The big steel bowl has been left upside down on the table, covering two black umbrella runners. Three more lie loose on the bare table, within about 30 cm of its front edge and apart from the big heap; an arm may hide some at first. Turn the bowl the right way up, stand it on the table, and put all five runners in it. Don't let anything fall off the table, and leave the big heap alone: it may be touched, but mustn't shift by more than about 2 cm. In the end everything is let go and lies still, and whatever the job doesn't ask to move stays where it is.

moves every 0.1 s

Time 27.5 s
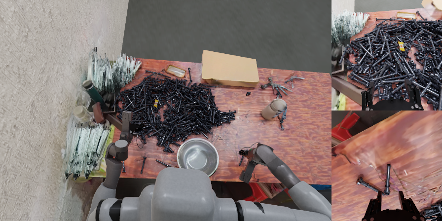C564 R614792326506597523411495546038e642701242 L458774370516558580598496483071e424762247

R502507502500501497500
R500506502
R501505502500501498500
R501505502
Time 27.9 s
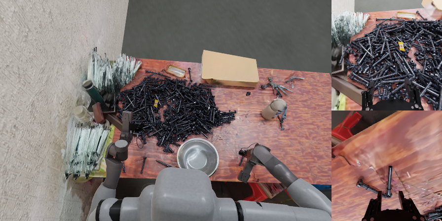C564 R614795326510597523412498547038e643700246 L458774370516558580598496483071e424762247

R501505502500501498500
R501503502
hold
hold
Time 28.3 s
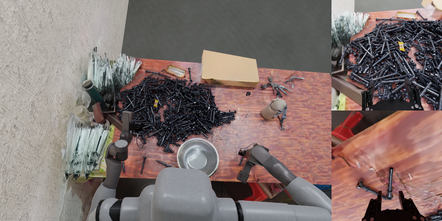C564 R614796326511597522412499548038e643699248 L458774370516558580598496483071e424762247

R500499502
R500499502
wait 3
R499506500500500500494
R499513500500500500494
R500516497499499500489
R501514496499499500489
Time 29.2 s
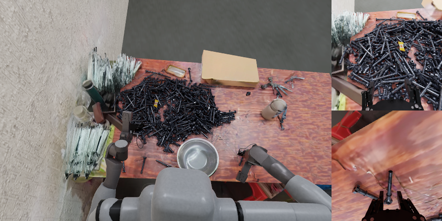C564 R614800327511597523412499548028e643699250 L458774370516558580598496483071e424762247

R501510497499500500489
R500507498499500500489
R500504498500500500489
R500503498500500500490
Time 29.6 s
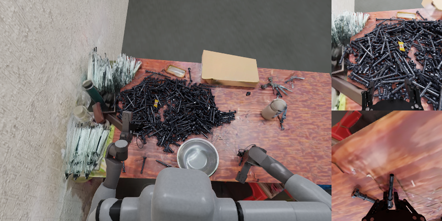C564 R614802327511597523412499548012e643698252 L458774370516558580598496483071e424762247

R499502498500500500492
R499501498499500500495
R499490498499500500495
R500479498499500500495
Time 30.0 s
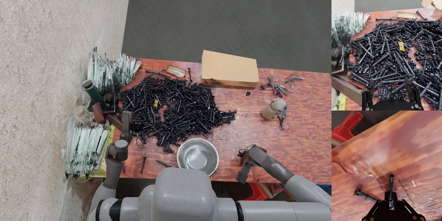C564 R615800326512597522412500548008e643699250 L458774370516558580598496483071e424762247

R494462501501500501495
R490450501501500501504
R492467503e499511485
R497488505e499508494
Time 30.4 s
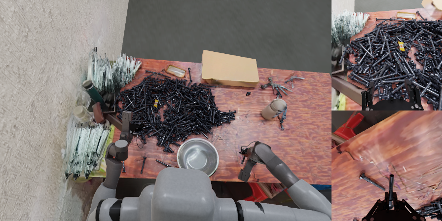C564 R613787326511597522412499548008e642702243 L458774370516558580598496483071e424762247

R498498501
hold
hold
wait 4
R487495499501497502500
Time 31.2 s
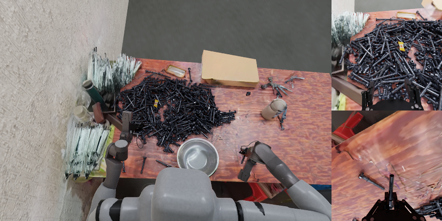C564 R611786326510597523412499547008e642703243 L458774370516558580598496483071e424762247

R474490498501493505500
R468485498501491506500
R470482499501492506500
R471481500501492507500
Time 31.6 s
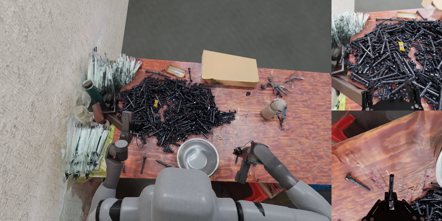C564 R599781325499597524407491536008e642703243 L458774370516558580598496483071e424762247

R471482500502491506500
R470484500502491506500
R467486499501491507500
R467490499502492506500
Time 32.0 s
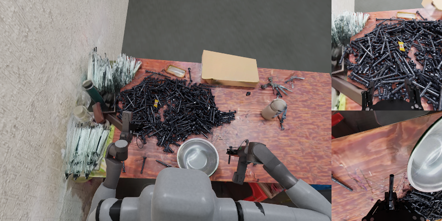C564 R586775325487596525405481524008e642702245 L458774370516558580598496483071e424762247

R467493498502491506500
R466497497501491506500
R467499497500491506500
R467501497500491505500
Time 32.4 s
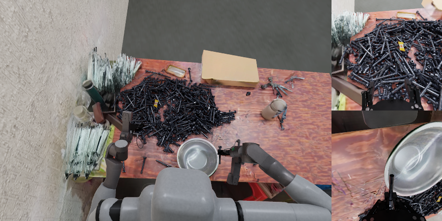C564 R572773324475594524405471512008e643698251 L458774370516558580598496483071e424762247

R467502497501491505500
R467506495500491506500
R468510495500491506500
R471516496500491505500
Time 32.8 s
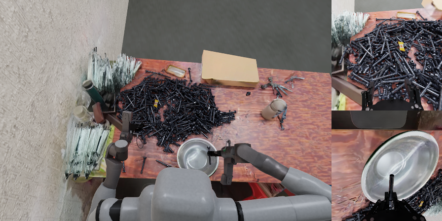C564 R558776324463590522407462499008e642693261 L458774370516558580598496483071e424762247

R473520495500491505500
R477524495499492505500
R480528495499492505500
R490519497499495502500
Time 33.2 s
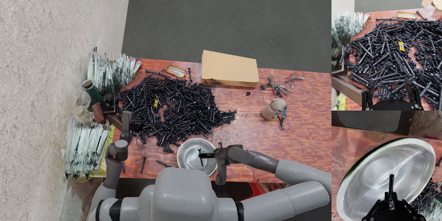C564 R548784323454587518411456488008e639690272 L458774370516558580598496483071e424762247

R494518496499496502500
R491519499500496503500
R493521498499497502500
R495513498
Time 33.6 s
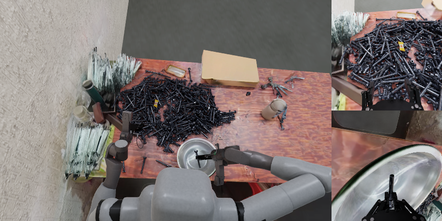C564 R545791322450585516414453483008e637691278 L458774370516558580598496483071e424762247

R498511499
R498511500
R499511500e494497512
R499510499e494496511
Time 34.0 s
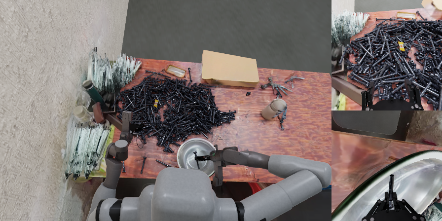C564 R544795322450585516414452483008e635691282 L458774370516558580598496483071e424762247

R500508500
R499507501
R499507500
R499507500
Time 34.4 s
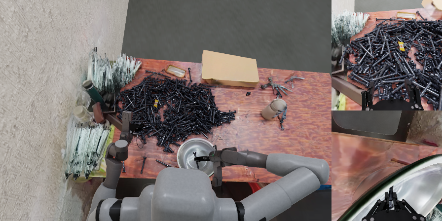C564 R544797322450585516414452483008e634691284 L458774370516558580598496483071e424762247

R499505501
R500503501
hold
hold
hold
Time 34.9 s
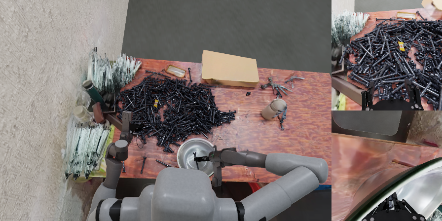C564 R544798322450585515414453483008e634691283 L458774370516558580598496483071e424762247

R508478502501499500531
R516456502501499499531
R526448506502500498521
R533452508503500497500
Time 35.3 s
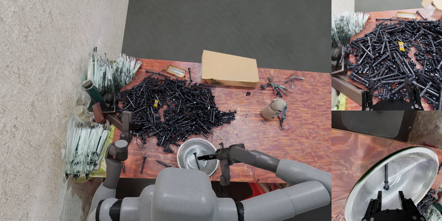C564 R553784321453587513412456481038e640690269 L458774370516558580598496483071e424762247

R532465509504501496500
R528475508504500496500
R528483506503499496500
R530488507503500496500
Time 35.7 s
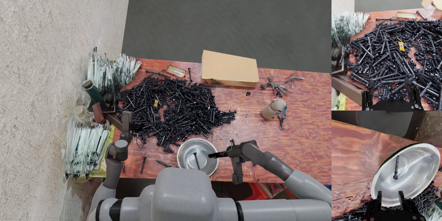C564 R566775322460590515409463479038e643697254 L458774370516558580598496483071e424762247

R533494507503500496500
R533497506503500496500
R533499506502500496500
R533501505502500495500
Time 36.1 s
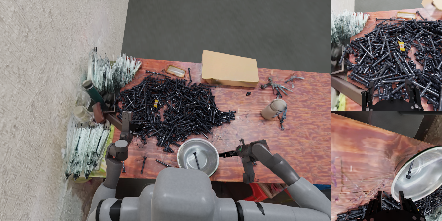C564 R580775323466593517407471476038e642703245 L458774370516558580598496483071e424762247

R533504505503500495500
R532506504502500496500
R532508504502500496500
R533512501501500494500
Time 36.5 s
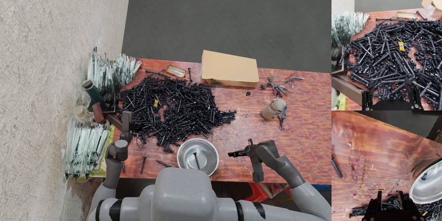C564 R593778325473594521406479474038e642705239 L458774370516558580598496483071e424762247

R532513499500500495500
R532511500500499495500
R533511501501500495500
R532511502501500495500
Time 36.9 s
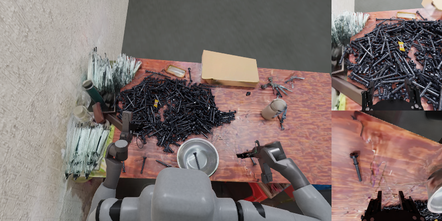C564 R606782325481596521405487472038e641704237 L458774370516558580598496483071e424762247

R532512502501500495500
R531513502502499495500
R518509500501500497500
R515509499500500498500
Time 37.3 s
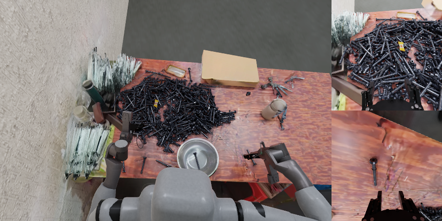C564 R616787325486596523405493470038e641703235 L458774370516558580598496483071e424762247

R516511501501500497500
R517512500501500496500
R509508499
R506508499
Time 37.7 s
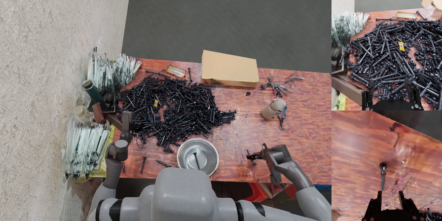C564 R621790326490596524405497470038e641703235 L458774370516558580598496483071e424762247

R506509500
R506509499499500499500
R505508499
R504506500
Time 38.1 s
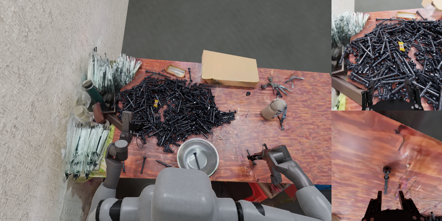C564 R624793326490597524405498470038e641702236 L458774370516558580598496483071e424762247

R504506500500500499500
R503506500e499504499
R503506500e499505499
R502503501
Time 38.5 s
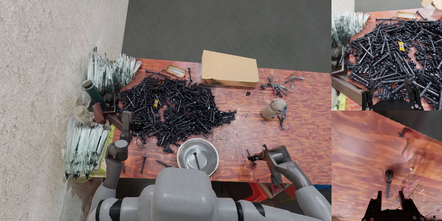C564 R625796325491597523405499470038e641703237 L458774370516558580598496483071e424762247

hold
hold
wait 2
R502506500501500499494
R502513499501500499494
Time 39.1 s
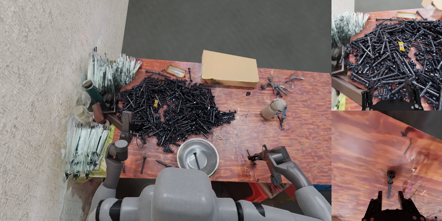C564 R625797326492597525405500470035e641703237 L458774370516558580598496483071e424762247

R501515498499500500489
R500514498499500500489
R500509499500500500489
R499506498499500500489
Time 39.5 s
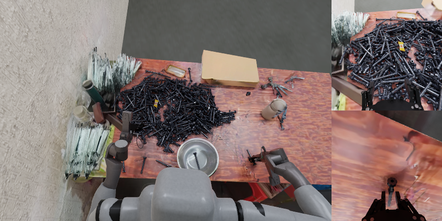C564 R626802325492597524405500470020e642703239 L458774370516558580598496483071e424762247

R500503499499500500489
R499502500500499500490
R499501500500499500492
R499501499499500500495
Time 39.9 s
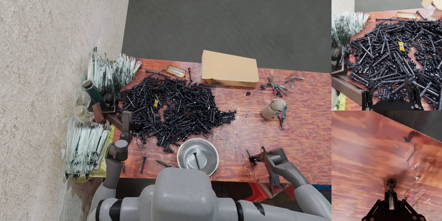C564 R626803325492597524405500470008e642703239 L458774370516558580598496483071e424762247

R500490500500500500495
R500479499500500500495
R495461501501500501495
R491450502501500500504
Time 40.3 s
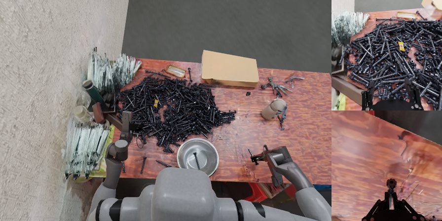C564 R625792324492597523405499470008e641704235 L458774370516558580598496483071e424762247

R493467504
R496488504
hold
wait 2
R486496499499498502500
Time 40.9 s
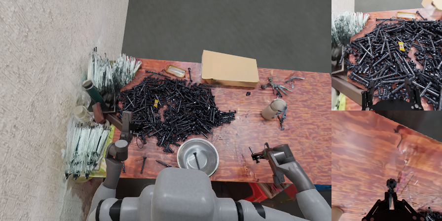C564 R623787325491597524405499470008e640705233 L458774370516558580598496483071e424762247

R473493497498497504500
R467490497498496505500
R467490497497495505500
R468490497497495504500
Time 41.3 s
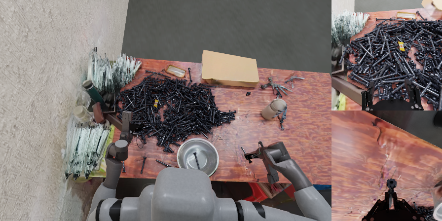C564 R610783324483597520407491465008e641704236 L458774370516558580598496483071e424762247

R468489496498496504500
R468489495497496504500
R469491494497495504500
R469492494497495504500
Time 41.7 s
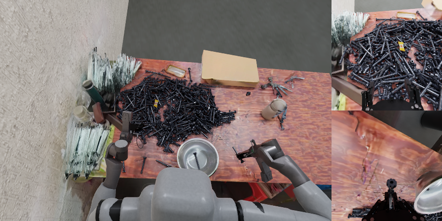C564 R597778323476596516409484461008e642700241 L458774370516558580598496483071e424762247

R468491494497495504500
R468492494497495504500
R467494493496495504500
R466496494496496504500
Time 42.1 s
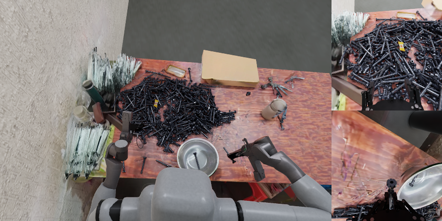C564 R584774321469594511413476457008e643697247 L458774370516558580598496483071e424762247

R466497495497496504500
R466499495497495504500
R465500495497495505500
R465501494497495505500
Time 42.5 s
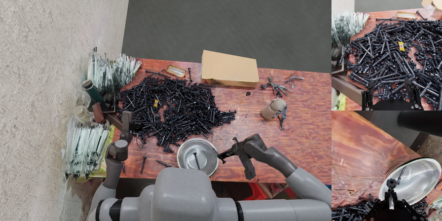C564 R570773320462592505417469453008e643697256 L458774370516558580598496483071e424762247

R466502494497495505500
R467505494497495504500
R467508494497496504500e493488530
R469513494497496505500e492485532
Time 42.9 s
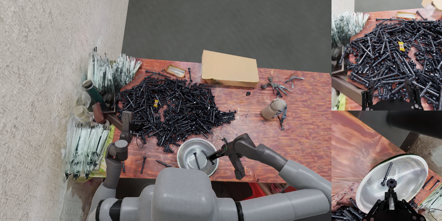C564 R555776318455589499423460450008e641696267 L458774370516558580598496483071e424762247

R473515498498496504500
R477521498497496503500
R478525495496495504500
R488517495497497502500
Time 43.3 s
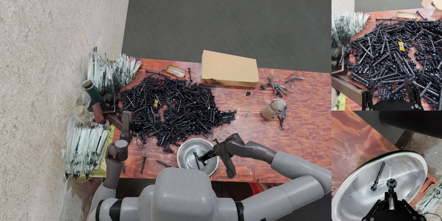C564 R546783318450586494429455447008e637693278 L458774370516558580598496483071e424762247

R492517496e490490520
R490519498499499501500e487488523
R492519497499498501500
R496511499
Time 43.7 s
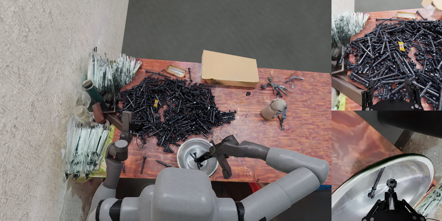C564 R542789318448585493430453446008e634691285 L458774370516558580598496483071e424762247

R498510497
R498512499e493497511
R498512498e492496512
R499509499
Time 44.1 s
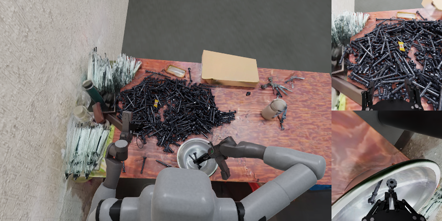C564 R541793317448585493430453446008e632691288 L458774370516558580598496483071e424762247

R499507499
R499508498
R499508498
R499508499
